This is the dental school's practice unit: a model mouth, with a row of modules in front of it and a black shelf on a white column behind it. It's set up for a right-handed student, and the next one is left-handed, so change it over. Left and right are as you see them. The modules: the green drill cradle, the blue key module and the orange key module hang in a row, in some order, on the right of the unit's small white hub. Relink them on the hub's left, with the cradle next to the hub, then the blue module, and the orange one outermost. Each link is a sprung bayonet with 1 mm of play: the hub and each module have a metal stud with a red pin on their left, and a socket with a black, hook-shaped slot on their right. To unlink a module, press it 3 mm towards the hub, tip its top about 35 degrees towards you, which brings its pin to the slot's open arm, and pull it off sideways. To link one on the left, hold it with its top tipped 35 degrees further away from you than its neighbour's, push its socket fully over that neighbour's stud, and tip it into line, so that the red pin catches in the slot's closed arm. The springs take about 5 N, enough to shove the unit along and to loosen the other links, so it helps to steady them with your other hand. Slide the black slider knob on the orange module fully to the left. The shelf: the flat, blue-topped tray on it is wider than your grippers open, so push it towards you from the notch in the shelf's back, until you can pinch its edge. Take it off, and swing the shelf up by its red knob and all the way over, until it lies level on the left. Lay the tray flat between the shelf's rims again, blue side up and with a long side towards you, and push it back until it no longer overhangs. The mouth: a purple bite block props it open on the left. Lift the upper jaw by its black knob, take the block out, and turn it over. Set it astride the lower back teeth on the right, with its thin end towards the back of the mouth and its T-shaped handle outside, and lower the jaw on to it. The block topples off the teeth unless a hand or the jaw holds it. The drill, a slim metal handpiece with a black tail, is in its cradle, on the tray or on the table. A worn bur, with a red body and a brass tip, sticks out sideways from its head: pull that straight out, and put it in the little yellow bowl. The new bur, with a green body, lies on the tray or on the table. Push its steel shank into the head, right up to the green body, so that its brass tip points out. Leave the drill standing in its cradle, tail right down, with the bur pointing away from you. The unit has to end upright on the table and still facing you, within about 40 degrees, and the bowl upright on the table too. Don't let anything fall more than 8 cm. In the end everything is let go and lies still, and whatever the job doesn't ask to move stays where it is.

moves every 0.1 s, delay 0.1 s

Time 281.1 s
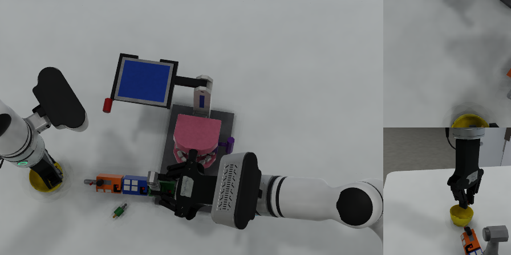C571 R482727305419555521521494598016e581673246 L438739315503600506554504416012e401634276

L493506500500503502490
L494506500500503502490
L494506500500504502490
L494506500500504502490
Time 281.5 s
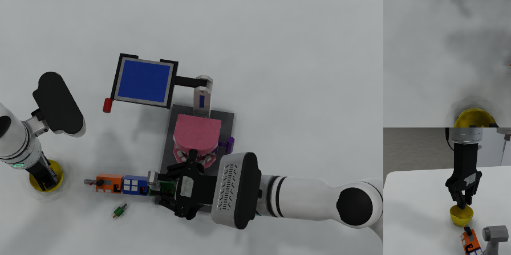C571 R482727305419555521521494598016e581673246 L435741315500600506549505413012e401634276

L494505499500503502490
L497503499
hold
hold
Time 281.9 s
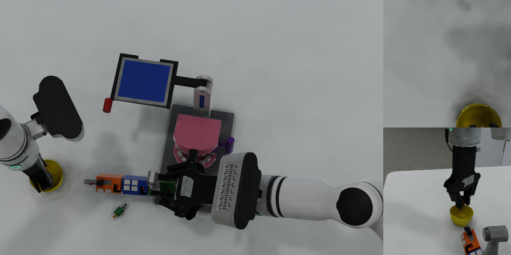C571 R482727305419555521521494598016e581673246 L433742315499600506546506412012e401635276

hold
L500506501
L500512501
L500515500
L500514500
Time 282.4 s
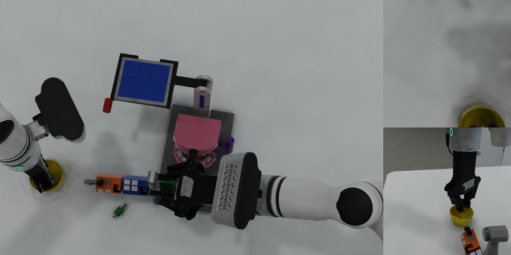C571 R482727305419555521521494598016e581673246 L433745315498600506546506411012e402637276

L500508500500500500514
L500503500500500500507
hold
hold
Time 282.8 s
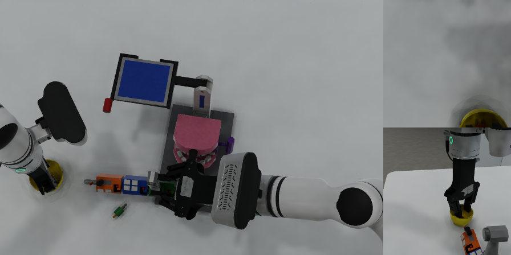C571 R482727305419555521521494598016e581673246 L433748315499600506546506411019e403638276

hold
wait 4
L502487498
L503474495501499500500
L511476486502498500500
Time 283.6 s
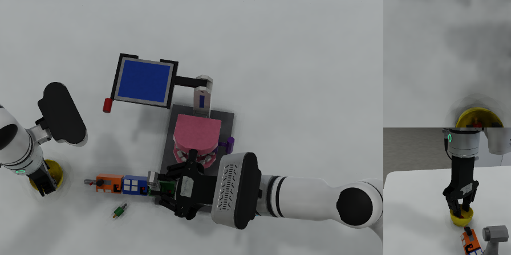C571 R482727305419555521521494598016e581673246 L434745314499600506547506412018e402637276

L517486478502497500500
L522492471502497500500
L511495481
L515500483501498500500
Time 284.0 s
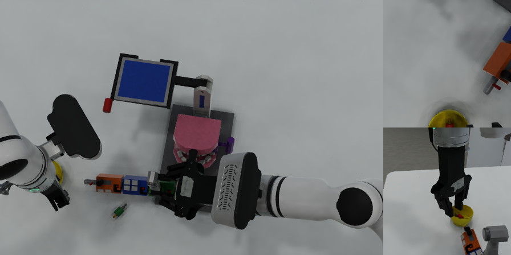C571 R482727305419555521521494598016e581673246 L441740306498600509552509415018e401635275

L521503482502493501500
L530504475501494501500
L522502483
L520504490503497498505
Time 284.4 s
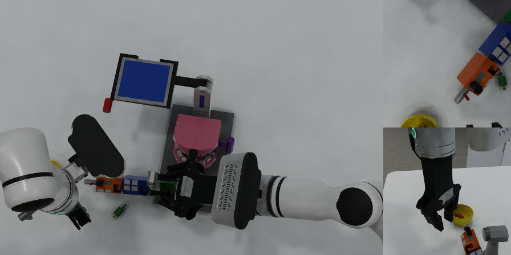C571 R482727305419555521521494598016e581673246 L449741299496599511559511420018e404639276

L519506495506493497505
L520507491505495497500
L516506492504496498500
L510504494502498499500e504514494
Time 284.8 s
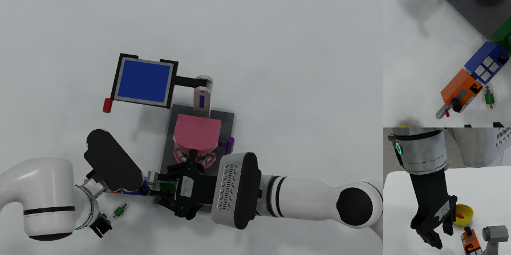C571 R482727305419555521521494598016e581673246 L456743298498598518566515426023e407645276

L508503496502498498500e501513493
L508503499503497497500
L508503498503497497500
L507503497503498498500
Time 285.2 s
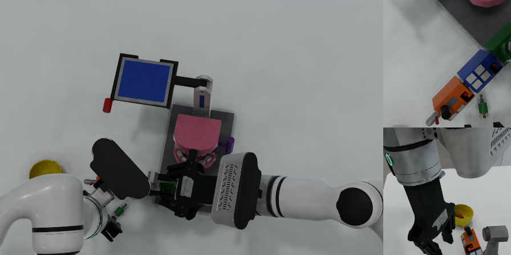C571 R482727305419555521521494598016e581673246 L460744297500597522569516429023e408649274

L507503497503498498500
L507503497503498498500
L505502497502498498500
L503501498
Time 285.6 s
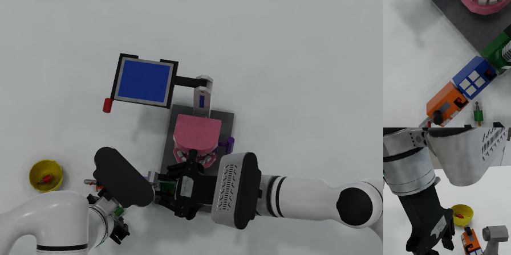C571 R482727305419555521521494598016e581673246 L463745297502596527572518432023e409653272

hold
hold
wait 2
L500506502
L500512503
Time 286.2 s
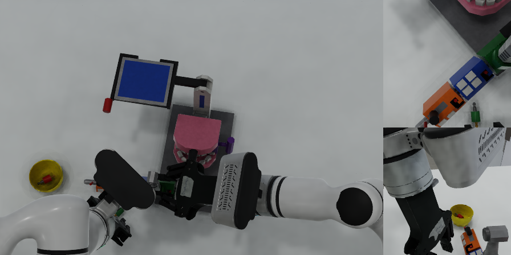C571 R482727305419555521521494598016e581673246 L463746297502596527572517433023e409654271

L499514503
L500513503
L500512503
L501512502
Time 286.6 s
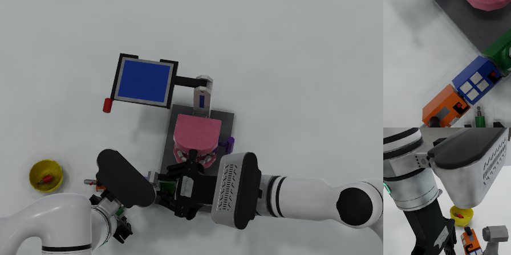C571 R482727305419555521521494598016e581673246 L463751298502596528572517433023e410655270

L500509501500500500492
L500506501500500500492
L500503500500500500480
L500501500500500500485
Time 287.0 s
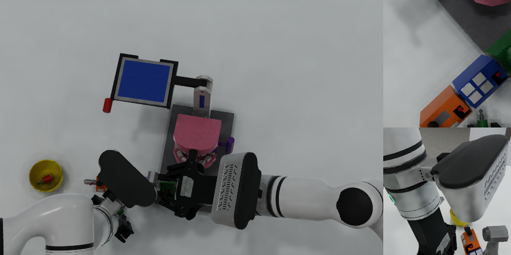C571 R482727305419555521521494598016e581673246 L463754299502596528572517433014e411656270

L500500499500500500490
L500500500500500500490
L500500500500500500490
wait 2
L499494497
L498488494
L497485495
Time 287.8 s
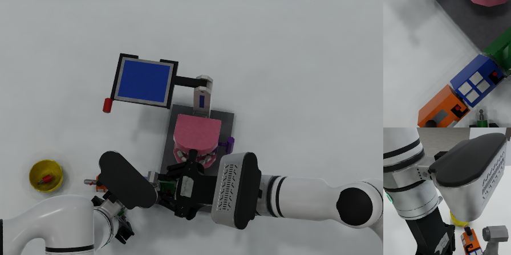C571 R482727305419555521521494598016e581673246 L463752298503596527572517433011e410656270

L497485496
L498491499e497500498
L499496501e499502497
hold
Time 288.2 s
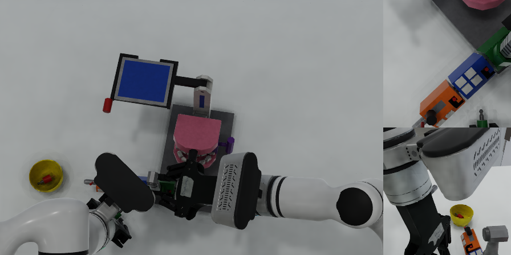C571 R482727305419555521521494598016e581673246 L463748296502596527572517433011e409655270

hold
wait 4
L495502498498507498490
L490503496496514496490
L482503496495514496490
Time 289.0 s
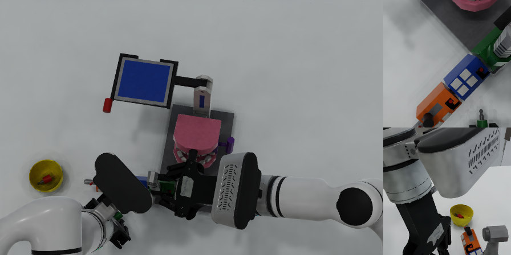C571 R482727305419555521521494598016e581673246 L463748295507596525567514427011e406653269

L481503497495514496490
L480503497496514495490
L480503498497514494490e479476492
L480505498497514494490
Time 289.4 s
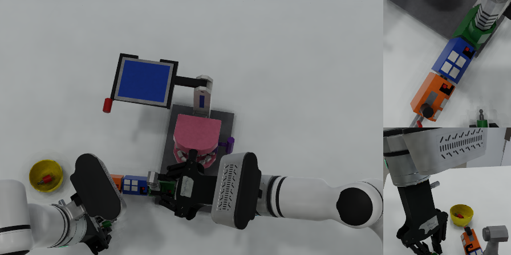C571 R482727305419555521521494598016e581673246 L458749293520597516548504412011e396643267

L481507498497512494490
L486509501499506497490
L492510505e498510492
L498507502500500500514e498512491
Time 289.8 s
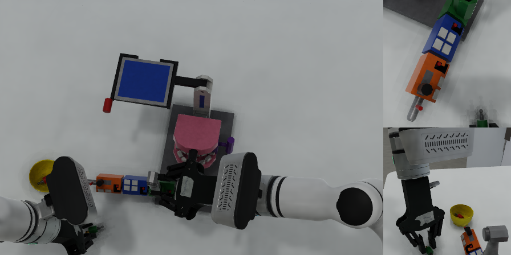C571 R482727305419555521521494598016e581673246 L452752292528595510534499406011e393637266

L499504499499499500511
L500501500499500500508
hold
hold
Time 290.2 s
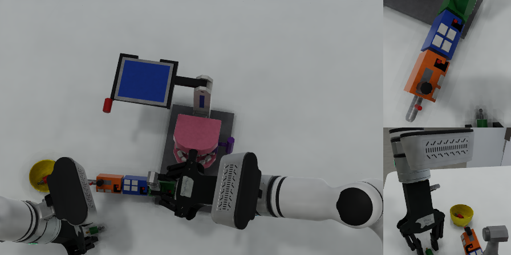C571 R482727305419555521521494598016e581673246 L452754291529595509534499406021e393640264

hold
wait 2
L499501500499501507500
L499501500497502515500
L504500500496505517500
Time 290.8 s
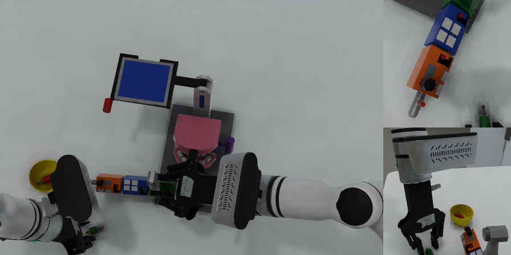C571 R482727305419555521521494598016e581673246 L451754291521597507535499406021e395640267

L505500500496506517500e537512526
L504501501498504510493e522512512
L505501501500501502493
L500501501500500500482
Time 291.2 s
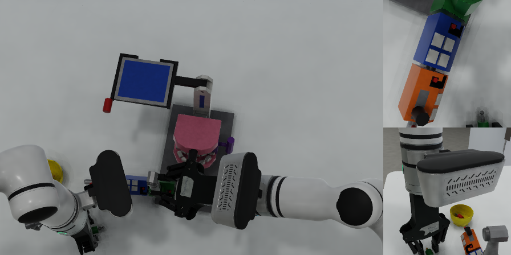C571 R482727305419555521521494598016e581673246 L452755291504600502530500404017e405644275

L499501500500500500485
L500500500500499500491
L501500500500499500491
L501500499500500500491
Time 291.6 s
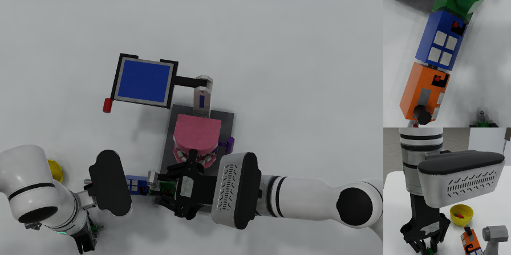C571 R482727305419555521521494598016e581673246 L452755292504600502530501405011e405644275

hold
hold
L500492500
L500484500
L499480502
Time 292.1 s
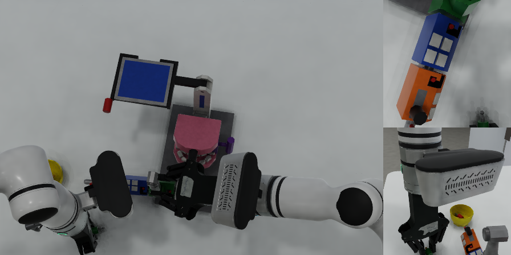C571 R482727305419555521521494598016e581673246 L452753291504600501530500405011e405643275

L499481503
L499489502
L499495502
L499499501
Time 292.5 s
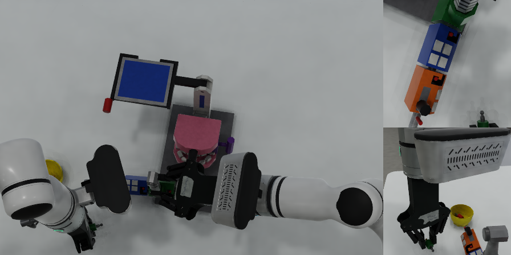C571 R482727305419555521521494598016e581673246 L452748291504600502530500405011e404640276

L499499502
L499499502
L499499502
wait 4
L502491502500504499491
L503481504500509498491
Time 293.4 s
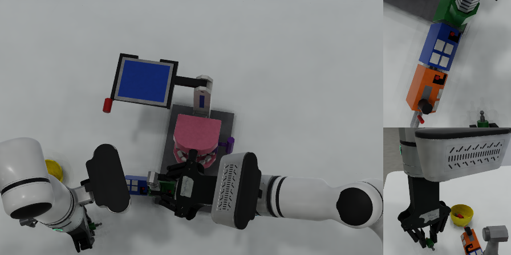C571 R482727305419555521521494598016e581673246 L452747291504600502529500404011e403639276

L506480509500514497491
L506483511500517496491
L508485513501517496491
L507485513501517496491
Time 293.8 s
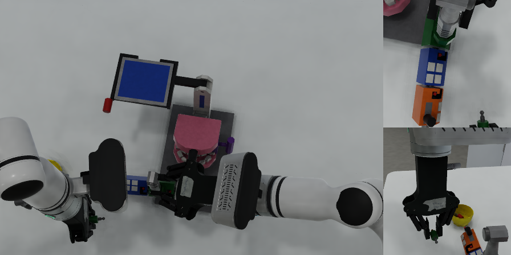C571 R482727305419555521521494598016e581673246 L454740294509600500507499400011e402633277

L508485513501517495491
L507485513502517495491
L507485513502517495491
L508486512502517495491
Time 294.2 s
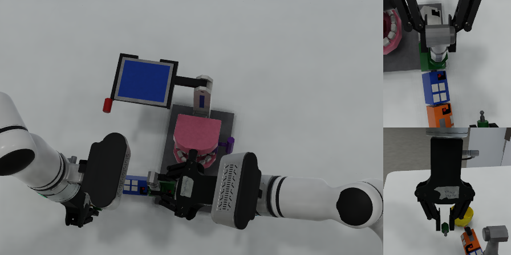C571 R482727305419555521521494598016e581673246 L457734299515599498480501402011e402629278

L507487513503516495491
L507488512503516495491
L507489513503516494491
L508489513503516494491
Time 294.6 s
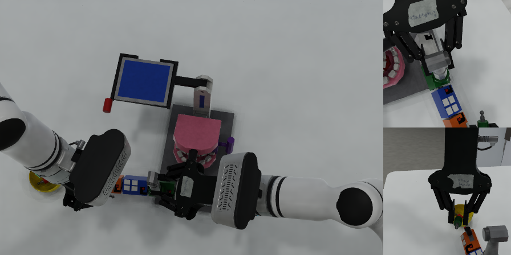C571 R482727305419555521521494598016e581673246 L461728304522597497455508411011e402627278

L507491513504516494491
L508492512504516493491
L509493511505515493491
L509495511505514493491
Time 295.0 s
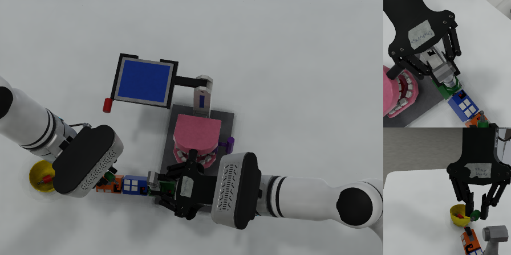C571 R482727305419555521521494598016e581673246 L464724310531595498435519426011e402628278

L510495510505515492491
L510496510505515492491
L511496509506515494491
L512496507506515494491
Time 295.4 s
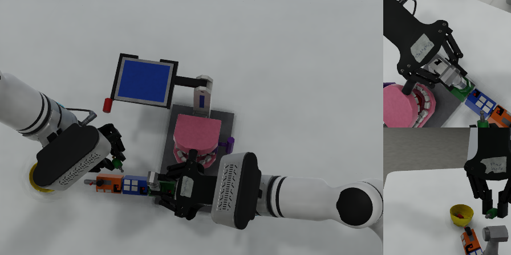C571 R482727305419555521521494598016e581673246 L467722315539592498422532446011e402630278

L514494505506516495491
L515494505507516496491
L517493503507517496491
L517494501507517497491
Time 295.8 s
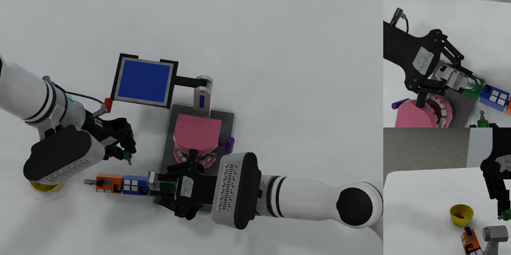C571 R482727305419555521521494598016e581673246 L472719317544590497414542470011e404632279

L518494500507517497491
L518493499507516498491
L512496499504509499491
L510497498503509499490
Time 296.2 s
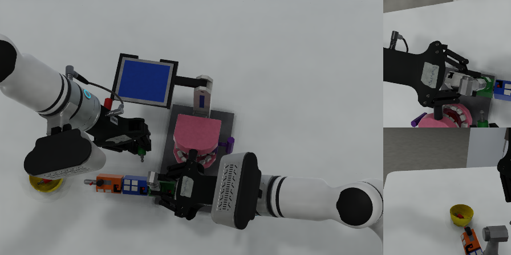C571 R482727305419555521521494598016e581673246 L478716318546588496412546494011e407632281

L510497498504511499490
L511496499504509499490
L509497499503507500490
L506499496502505500490
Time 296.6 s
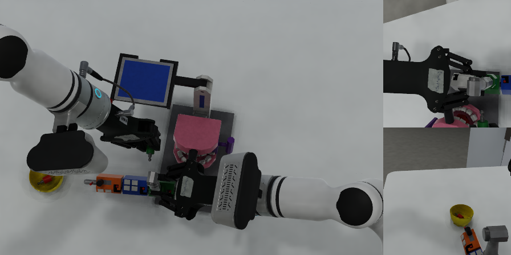C571 R482727305419555521521494598016e581673246 L482715318547588495412547508011e409632283

L504499493501505499490
L503500492502505499490
L503500492501503500490
L501500496
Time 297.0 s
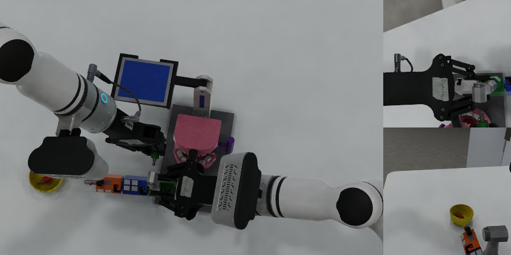C571 R482727305419555521521494598016e581673246 L484714316547588494413547515011e410632283

hold
hold
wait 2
L499502498501502500490
L499502496502503501490
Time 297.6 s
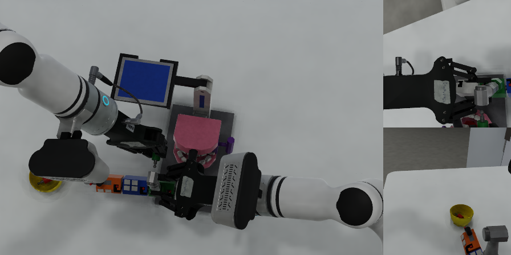C571 R482727305419555521521494598016e581673246 L484714315547588494413547516011e410632283

L499501495
L499500496
L499501498
L499501498
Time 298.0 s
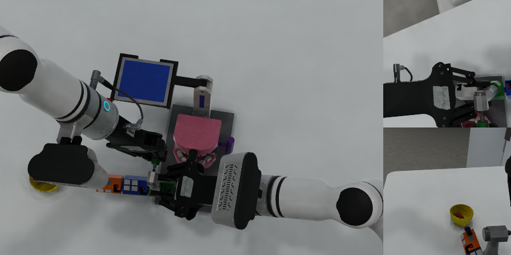C571 R482727305419555521521494598016e581673246 L484714313546589494413546519011e409632282

L499501497
L499501496
L499501496
Re504497503 L499501495
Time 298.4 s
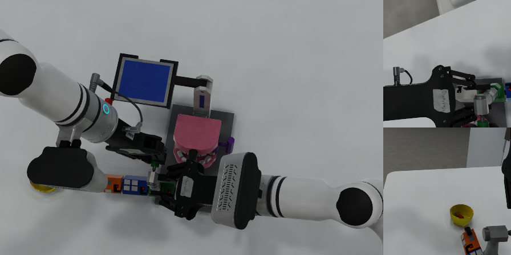C571 R482727305419555521521494598016e581673246 L484714312546589494413546519011e408632282

R501500501e504496504 L499501495
L498502494
R501500502 L499502495
R501500502 L499502494
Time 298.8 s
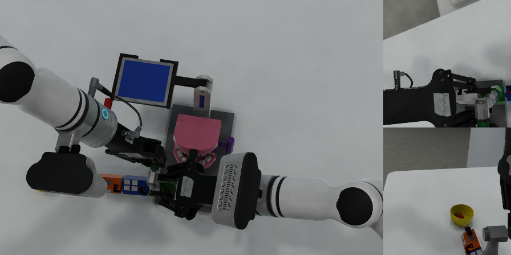C571 R482727305419555520521494598016e582672247 L484714311546589495413546519011e407632281

R501500502 L499502495
R501500503 L499502495
R501500502 L499502496
R501500502 L499502497
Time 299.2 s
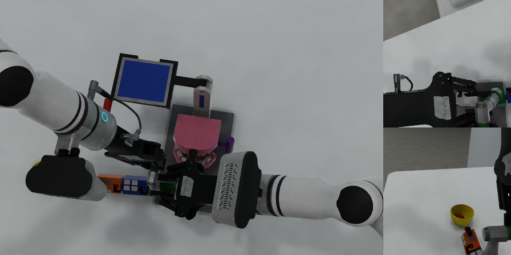C571 R482727305419555520520494598016e582672247 L483714310546589495413546519011e406632281

R501500501 L499501498
R500500500 L499501500
L499501500
L500500499
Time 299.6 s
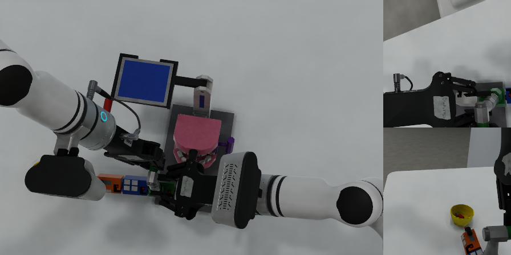C571 R482727305419555520520494598016e582672247 L483715310546589494413546518011e406632281

hold
hold
R500501500 L500500500500500500515
L500501500500500500515
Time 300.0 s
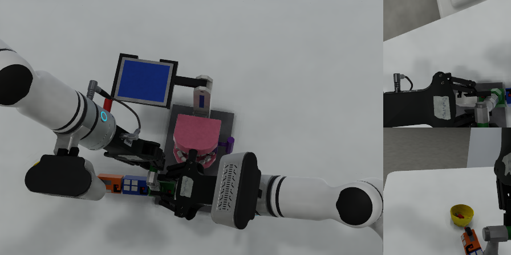C571 R482727305419555521521494598016e582672247 L483715310546589494413546518012e406632281

L500501500500500500512
hold
R500501500500500500514 L496491501
R500501500500500500510 L492483502
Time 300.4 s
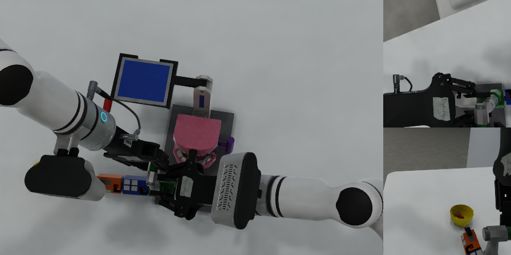C571 R482727305419555521521494598016e582672247 L483714310545589494413546518025e406631280

R500501500500500500508 L482477505501500500508
R499498499 L474476506501500500508
R499498499 L480485505500499500505
R507493497 L478487504500499500509
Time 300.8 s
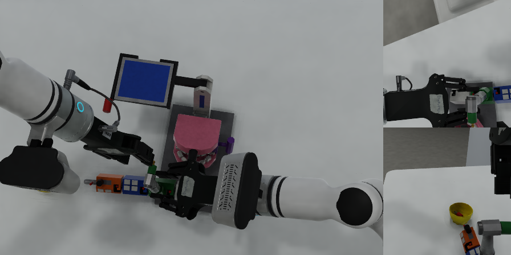C571 R482728305419555521521494598025e583672247 L476707311545589494413546519032e402627278

R515488494 L473483504500500500509
R515490496 L475486506500498500506
R516488493500500500509 L484491504500498500506
R519487490500500500509 L489494502500499500505
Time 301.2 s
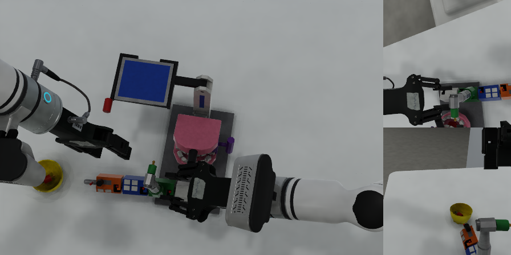C571 R487724304419555521521494598026e587671245 L468702311545589494413546519041e398624275

R519487490500500500506 L491494503
R515489492 L493495502
R510492495 L495496502
R509494496500500500506 L497498502
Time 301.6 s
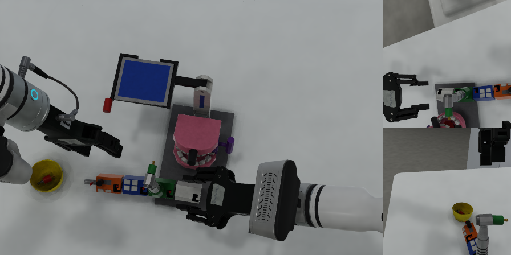C571 R494719300419555521521494598033e593668241 L464700312545589494413546519045e396622274

R508494496500500500506 L499498501
R507495497 L499499501
R506495497
R506495497
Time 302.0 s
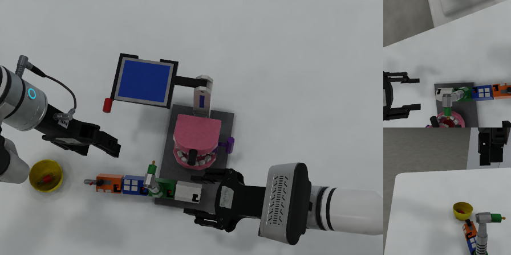C571 R496717299419555521521494598039e595667239 L464700312545589494413546519045e396622274

R506496497
R506496496
R504497498
R502498499
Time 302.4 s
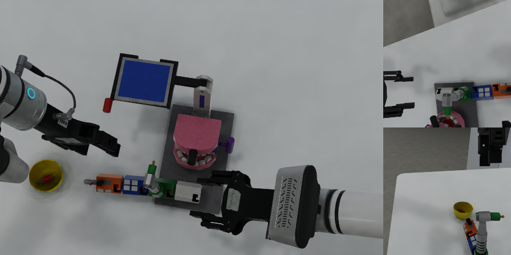C571 R499716298419555521521494598039e597666238 L464699312545589494413546518045e396622274

hold
hold
hold
hold
